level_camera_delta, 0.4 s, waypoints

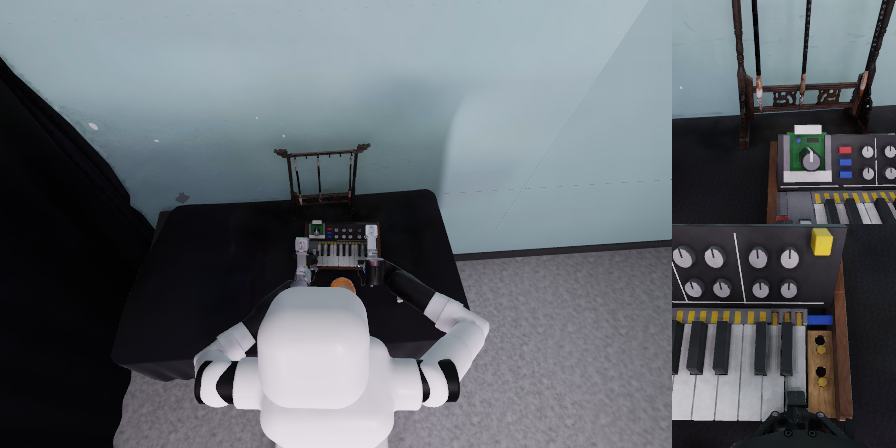R 112 1214 654, 1 81 58, 100 1 -2, 0. L -123 1184 686, 2 42 91, 100 0 -2, 0. Camera 1257, -1 82 57, 100 1 0

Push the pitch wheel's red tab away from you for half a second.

R501503498499500500500 L499500513500500500500
